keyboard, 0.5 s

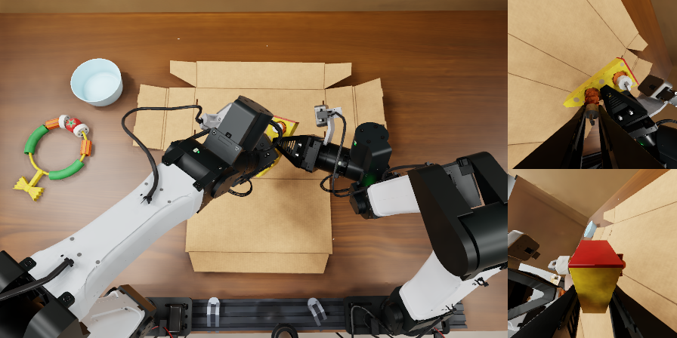R 56 679 274, -90 21 39, 36 85 38, 32. L 17 639 234, 36 85 39, 77 -51 39, 18. Camera 788, 0 95 30, 100 0 0

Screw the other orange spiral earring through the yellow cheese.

R> a2 r3 s2 x12 L> i20 e48 j22 x13
